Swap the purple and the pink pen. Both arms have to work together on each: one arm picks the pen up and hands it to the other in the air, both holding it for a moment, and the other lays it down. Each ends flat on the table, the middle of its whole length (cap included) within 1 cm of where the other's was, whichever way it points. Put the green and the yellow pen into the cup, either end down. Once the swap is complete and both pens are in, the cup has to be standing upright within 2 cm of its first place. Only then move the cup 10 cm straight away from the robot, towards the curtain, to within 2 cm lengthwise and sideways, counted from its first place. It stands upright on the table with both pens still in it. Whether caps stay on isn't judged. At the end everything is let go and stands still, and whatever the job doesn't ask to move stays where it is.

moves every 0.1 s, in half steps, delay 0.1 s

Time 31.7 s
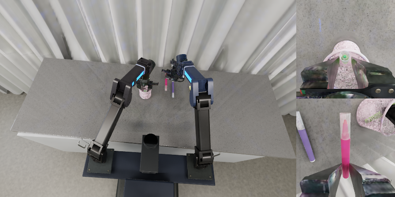C563 R533729403455585528413451509014 L498739384501599490401502511025

R454472500501500524490 L498446508500498494500
R456474500503500522490 L494462500498498490500
R458476502503500520490 L494474502501494476500
R458476504503498520490 L500474508506492462500
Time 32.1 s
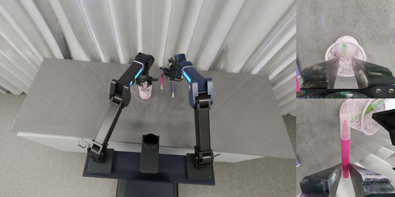C563 R526724403445578529420440509014 L497730385505599491401505510025

R456478502501498522490 L507474518512490453500
R456480502501498522490 L509476520514492451500
R456482502501500522490 L511478517514492453500
R456482502503500520490 L511476519514492453500
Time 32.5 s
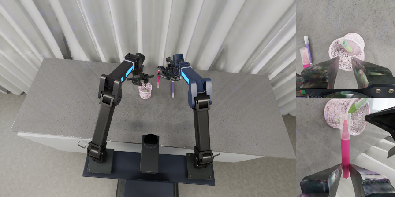C563 R519721404436571530428431509014 L496726386530595497405530503025

R456484502503500520490 L509474522514492451500
R454484502503498522490 L507472520512492451500
R454484502503498522490 L505472520512490451515
R458488502503498520490 L505472518512492455515
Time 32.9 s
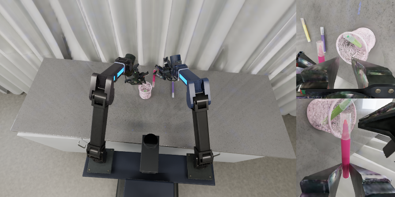C563 R512719404429563531436424508014 L497723389555583505417555500028

R470494501501498514490 L507478516510494467509
R474496501501498512490 L507480514509496472500
R476502501501500512490 L507480512507496474500
R474502499501498512490 L502482510507496474500
